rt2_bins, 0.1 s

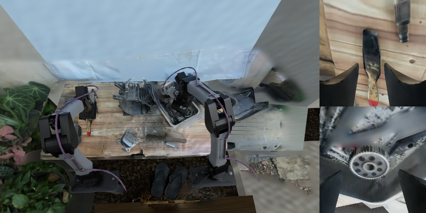R 368 -196 42, 4 9 -99, 89 -46 -1, 86. L 343 385 21, 31 21 -93, 7 -98 -20, 40. Camera -122 -17 925, 50 -2 -86, -4 -100 0

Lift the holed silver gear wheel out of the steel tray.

0 128 128 125 128 127 128 0 126 128 137 127 130 128 125
